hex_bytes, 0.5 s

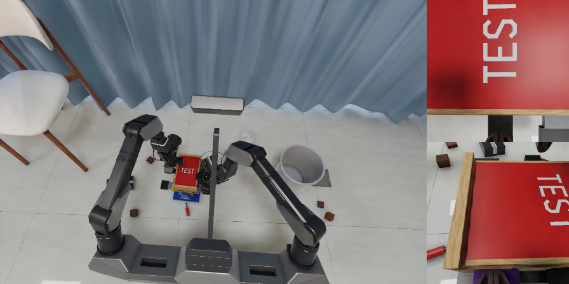R -53 1124 379, -52 85 7, 12 -1 99, 0. L -197 1108 460, 1 100 0, -10 0 -99, 0. Camera 1284, 2 87 49, 100 -2 0

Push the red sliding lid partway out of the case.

8168036CD8228668BCFFF803802800800800800FFF
